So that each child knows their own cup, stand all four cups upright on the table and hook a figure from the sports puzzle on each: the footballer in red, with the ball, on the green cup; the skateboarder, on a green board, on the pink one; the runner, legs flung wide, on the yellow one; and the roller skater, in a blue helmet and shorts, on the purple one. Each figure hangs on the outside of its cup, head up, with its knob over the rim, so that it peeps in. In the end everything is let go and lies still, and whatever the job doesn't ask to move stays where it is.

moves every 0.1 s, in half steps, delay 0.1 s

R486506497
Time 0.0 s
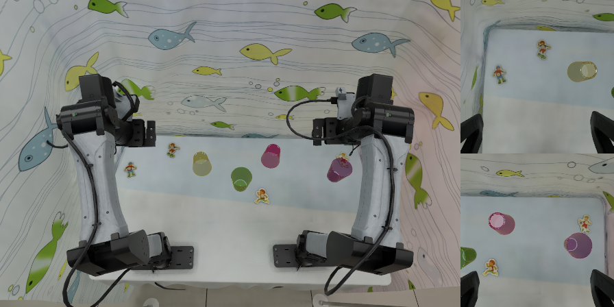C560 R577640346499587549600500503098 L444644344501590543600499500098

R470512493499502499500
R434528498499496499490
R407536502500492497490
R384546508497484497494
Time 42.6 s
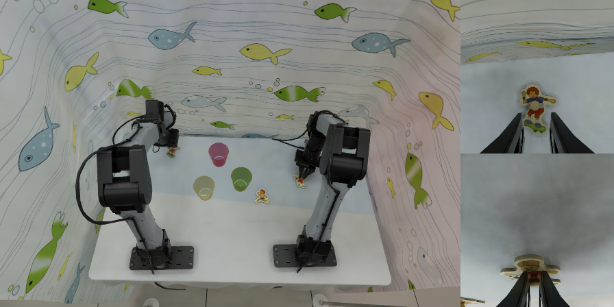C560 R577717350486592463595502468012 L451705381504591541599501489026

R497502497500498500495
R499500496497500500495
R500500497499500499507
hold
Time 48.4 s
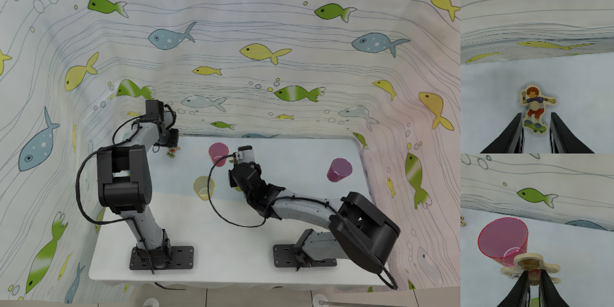C560 R513688350475546585597504526011 L451705381504591541599501489026

R516554482492500491500
R516550482490500490500
R517548483490502490500
R517546483490502490500
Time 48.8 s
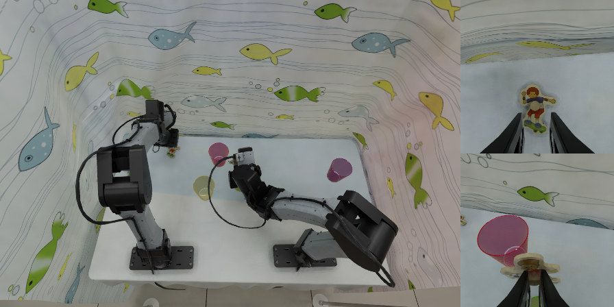C560 R513689350475545586596505526011 L451705381504591541599501489026

R517546483490500490500
R514536486493500493500
R509522492496500496500
R504510496
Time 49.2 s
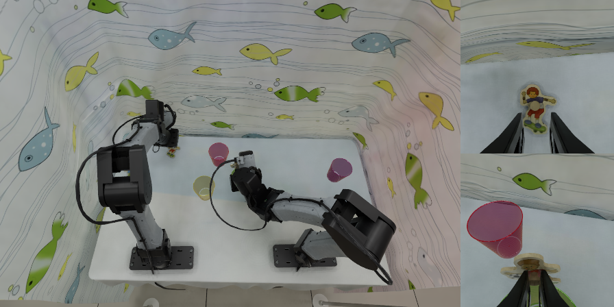C560 R515694348477549584597502525011 L451705381504591541599501489026

R500504497
hold
hold
hold
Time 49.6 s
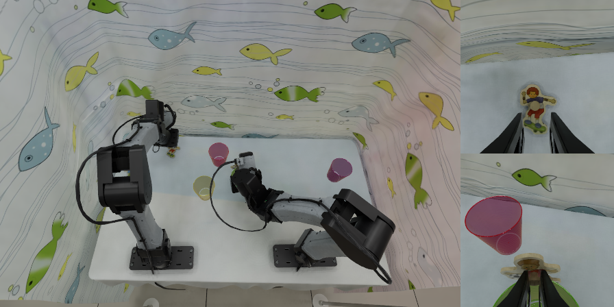C560 R515695347477550584597502526011 L451705381504591541599501489026

hold
R501500501501500499514 L499526496497500500500
R500500500501500499514 L497554489494500500500
R501478499506500506508 L496572490494498500500
R501454499510500513500 L497594480492498500500
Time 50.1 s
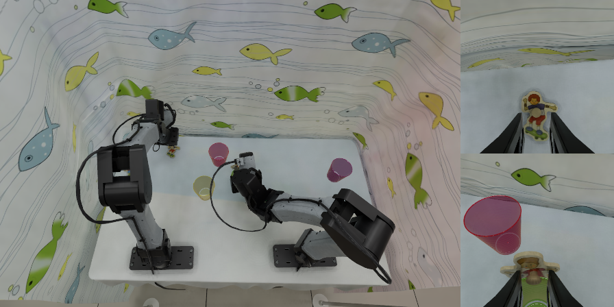C560 R515695347477550584597502525024 L451704383504590544599501489026

R494414491514500523500 L499590476490498499500
R486380486517502528500 L499574476492500500500
R497376480506500523540 L497552477492500500500
R509370486497498517540 L497542475492500500500
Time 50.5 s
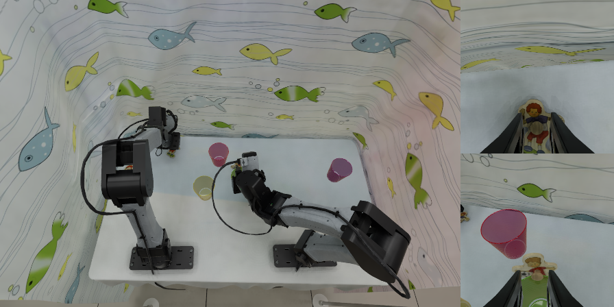C560 R516687344474546585596506526035 L451713384504589546599502489026

R527358502490496513540 L497538475490498499500
R537358511483490508535 L499538473489498500500
R559362526475492500523 L499536473489498500495
R571368531470490493506 L497536475489500500495
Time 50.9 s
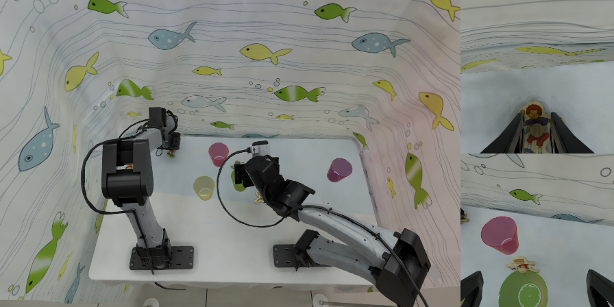C560 R525672343479558579597506522094 L451714384504589546599502489025

R579376529470494490500 L497530477492500500494
R585390523470496490500 L497518486494500500494
R566426507473498493500 L497506494499498501494
R550454499479498496500 L497502500500500500494
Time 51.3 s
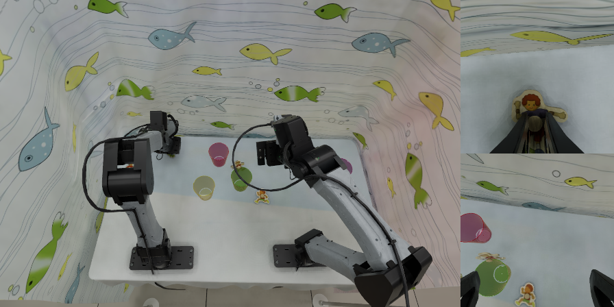C560 R541658347489575565599500516097 L451718381504591542599501489017

R520474494489494500500 L499502499500500500495
R504474501499494504500 L499502499500500500495
R494472503506494506500 L499502499500500500495
R496472504506496506500 L499502499500500500495
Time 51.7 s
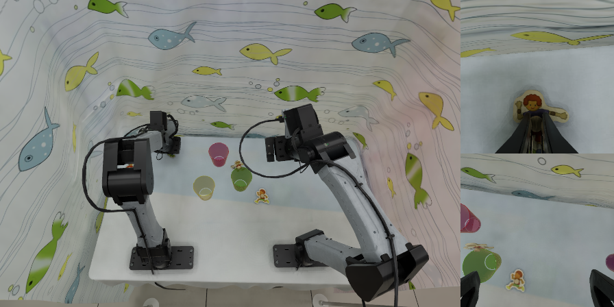C560 R548656347493582556599498514097 L451718381504591542599501489012

R497472503506496506500 L499502499500500500507
R497472503506496506500
R497478503504496504500
R497486500
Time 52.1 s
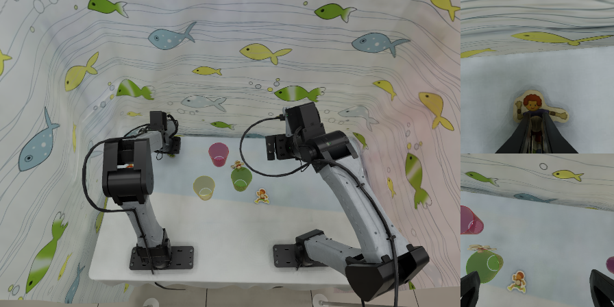C560 R547654347492582557599499515097 L451718381504591542599501489012

R499492499
R501496499
hold
hold
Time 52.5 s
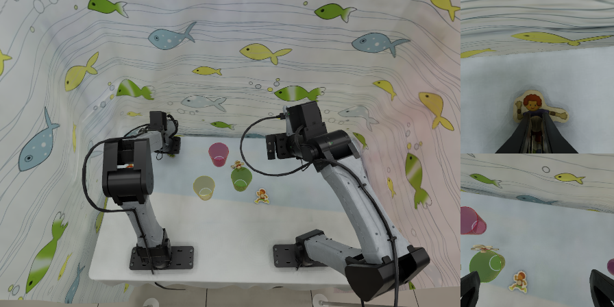C560 R547652347490581558599500517097 L451718381504590542599501489012

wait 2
L504458507507514501500
L510414516514526503500
L528416461513556504500
L550418420514580503500
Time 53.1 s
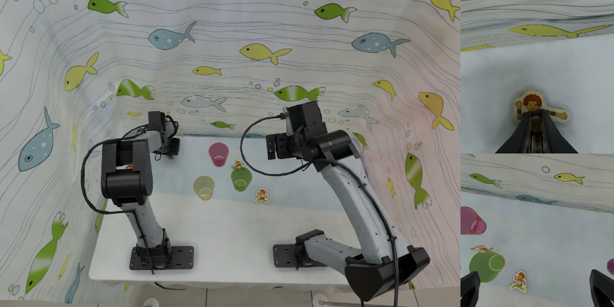C560 R547652347490581558599500517097 L451716378506591540598502483012

L559444383510588501500
L559474374508586500500
L544506408504564499500
L533524439501546496500
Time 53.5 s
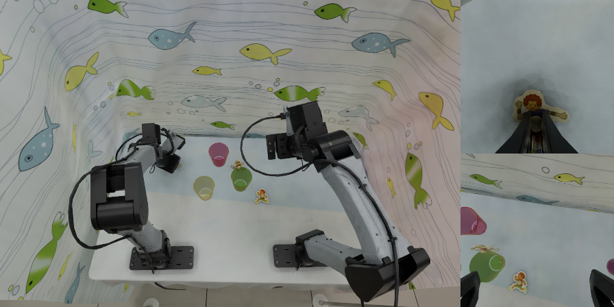C560 R547652347490581558599500517097 L456713357519592534585502447012

L521520479504526496500
L514512506510516496500
L511500517510508496500
L511494511506506494500
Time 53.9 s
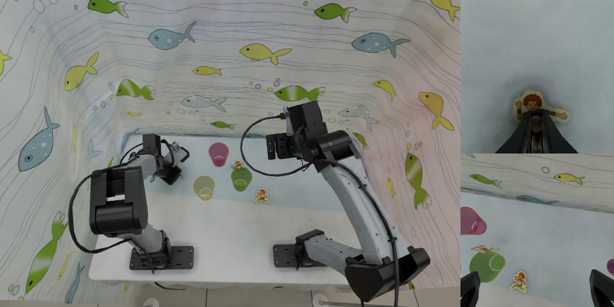C560 R547652347490581558599500517097 L458718351524592531577502436012

L510494507503504494500
L510494507503504494500
L510494507
L510494507
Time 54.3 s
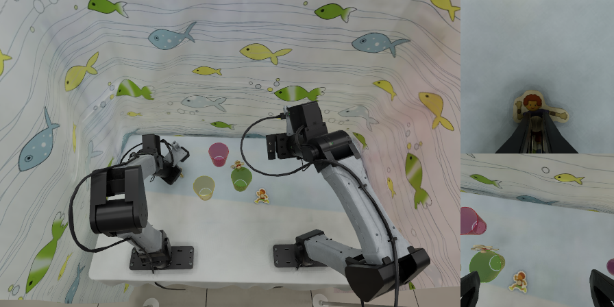C560 R547652347490581558599500517097 L458718352525591532576502436012

L510494507
L507494507
L506494506
L504494507
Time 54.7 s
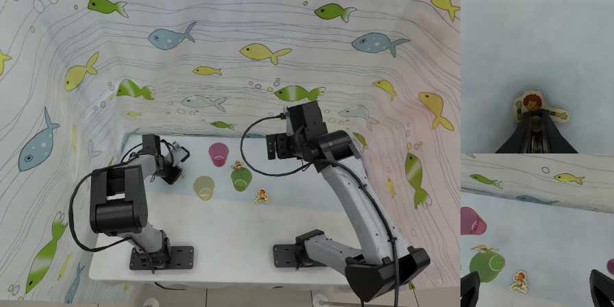C560 R547652347490581558599500517097 L459718352526591532576501435012

L503494506
L500494506
L499494507
L499494507
L500494506
L500494506
L499494507
L499494507
R497526483497502500500 L499494507501498501514
R493552467494504500500 L500496503501498501514
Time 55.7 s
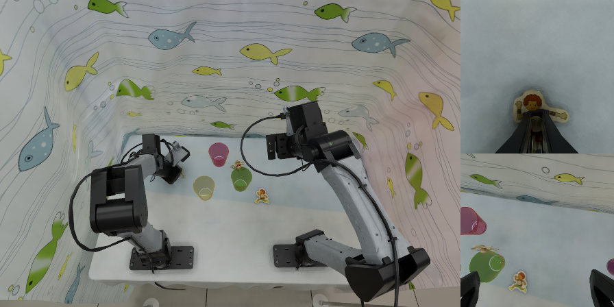C560 R547652347490581558599500516097 L459717352527591532576501435015

R482604445487502499495 L499498501501498501508
R466644432480500497495
R462670425472494494494 L489462525507496510500
R464674423472492491494 L481424549513494518500
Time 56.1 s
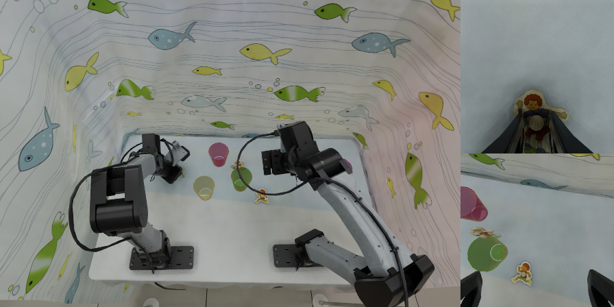C560 R544662340489582556598501518093 L459717352527591532576501435025

R475674438473492490494 L479420552494490534500
R485674450476492490494 L477434539476486547500
R492642475484496493494 L482460521459484552500
R493616487490498496494 L483480508449484554500
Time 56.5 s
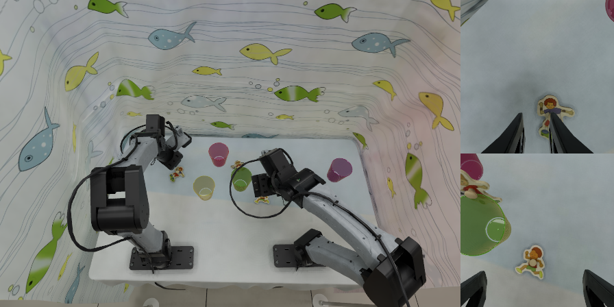C560 R538690332487588545597501525084 L459704359513596525576507435025

R497572489494500497494 L484482499445486555500
R503550480493500496494 L487476499445488555500
R504536479493500496494 L490480487446494548500
R504532482493500496494 L493490476446498542500
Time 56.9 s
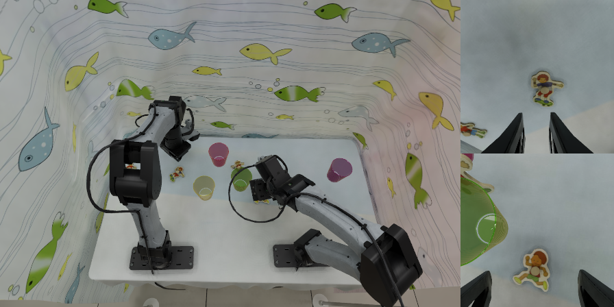C560 R536698332487588545597502525075 L460699358489599489576501435025

R506530483493500496494 L490522473463500531500
R507530482493498496494 L487552482480500520500
R506524486493498496494 L486544483489500514500
R503514492496500496494 L486530480490500513500
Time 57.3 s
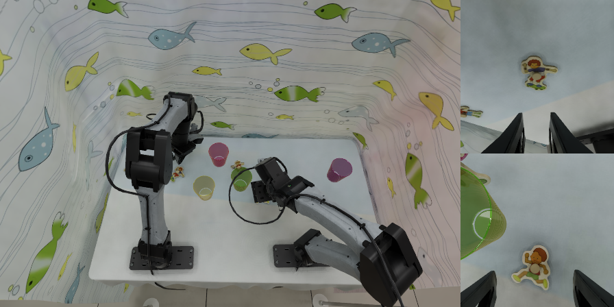C560 R537701331488589544597501525067 L461701355478593471576498435025

R500508497499500499494 L486520480490500510500
R501504499499500499494 L489518483491500508500
R503502500500500500494 L490518482491500508500
R503500500500500500494 L490518482491500508500
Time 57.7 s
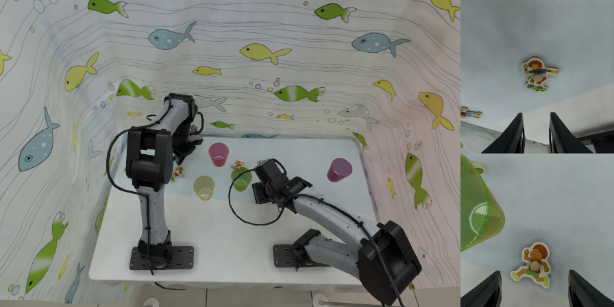C560 R537702330488590543597501525058 L460702355477593470576498435025

R503500500500500500494 L492514486493500507500
R501498501500500500494 L494510491496500504500
R501498501500500500494 L497504497
R500498500500500500494
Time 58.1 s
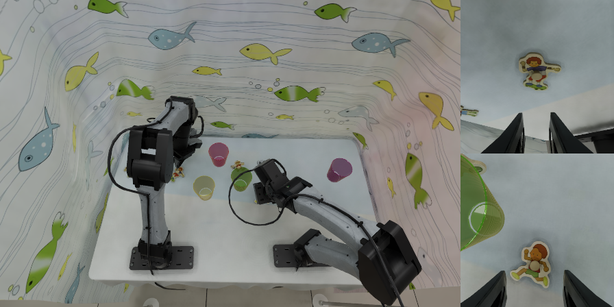C560 R537702330488590542597501525049 L459704353474591467576499435025

R500498500500500500494
R500498500500500500494
R500498500500500500494
R500498500500500500494
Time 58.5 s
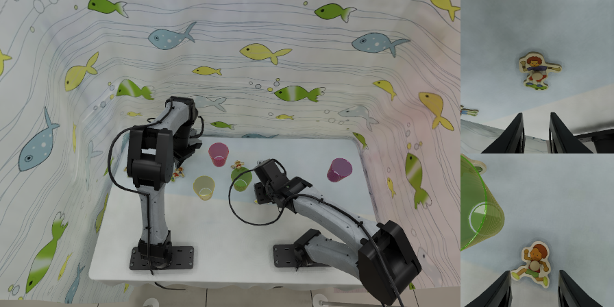C560 R537702330488590542597501525042 L459704353474591467576499435025

R500498500500500500494
R500498500500500500494
R499498501500500500494
R499498501501500501494
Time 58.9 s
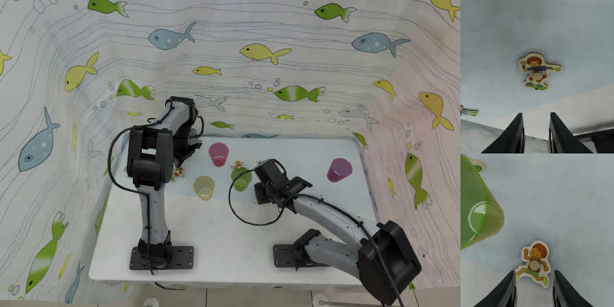C560 R537702330488590542597501525033 L459704353474591467576499435025

R499498501501500501494
hold
hold
hold
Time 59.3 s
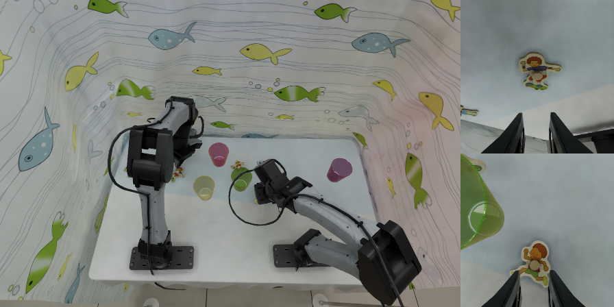C560 R537702330488590542597501525026 L459704353474591467576499435025

hold
L500522494497500500500
L500544489494500500500
L500562486
L501566490497500500500
